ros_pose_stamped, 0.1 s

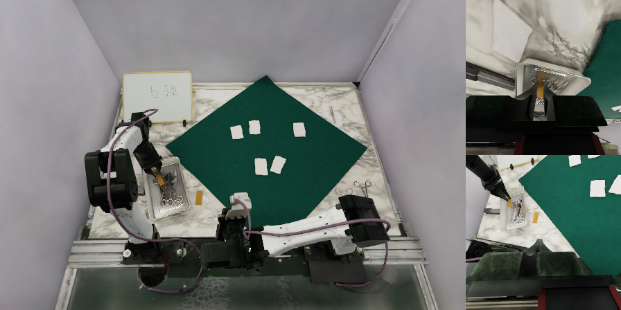R 82 73 144, 85 29 -45, 16 -94 -30, 0. L 292 331 40, 4 5 -100, 53 -85 -2, 16. Camera -154 41 950, 49 -1 -87, -2 -100 0
right_pose: {position: {x: 0.0822, y: 0.0725, z: 0.1437}, orientation: {x: -0.851, y: 0.004, z: -0.497, w: 0.172}}
right_gripper: {position: 0.0000}
left_pose: {position: {x: 0.2923, y: 0.3305, z: 0.0397}, orientation: {x: -0.961, y: -0.276, z: -0.026, w: 0.017}}
left_gripper: {position: 0.0164}

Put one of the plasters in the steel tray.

right_pose: {position: {x: 0.0822, y: 0.0724, z: 0.1436}, orientation: {x: -0.851, y: 0.003, z: -0.497, w: 0.171}}
left_pose: {position: {x: 0.2964, y: 0.3361, z: 0.0387}, orientation: {x: -0.962, y: -0.269, z: -0.035, w: 0.015}}
left_gripper: {position: 0.0011}
